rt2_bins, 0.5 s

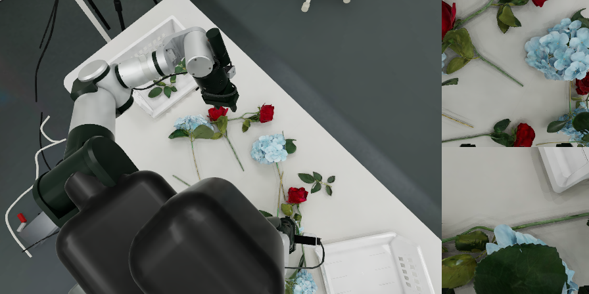R 234 -263 123, 35 -39 -85, -75 -67 0, 82. L 359 212 280, 2 -42 -91, 44 -81 39, 50. Camera 153 20 1056, 13 13 -98, 72 -69 0

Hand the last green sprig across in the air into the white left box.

0 150 132 128 126 127 139 11 141 120 134 118 126 118 109
